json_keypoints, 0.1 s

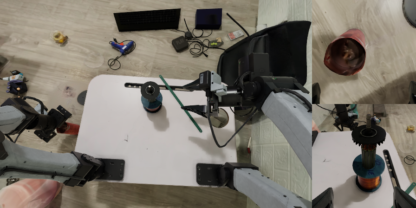R 232 -71 421, 5 93 -36, 100 -7 -3, 63. L 163 449 179, 8 7 -99, 83 -56 3, 98. Camera 84 4 871, 26 3 -96, 5 -100 -2
{"right": {"points": [225.2, -182.6, 464.8, 190.0, -68.1, 422.4, 273.2, -73.9, 419.8]}, "left": {"points": [153.7, 440.2, 297.8, 212.0, 415.7, 180.1, 114.7, 481.9, 176.9]}}

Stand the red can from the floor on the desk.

{"right": {"points": [231.3, -186.4, 471.3, 198.0, -70.2, 431.5, 282.5, -77.4, 430.1]}, "left": {"points": [149.9, 445.1, 298.5, 205.9, 423.7, 179.0, 108.7, 490.1, 179.5]}}
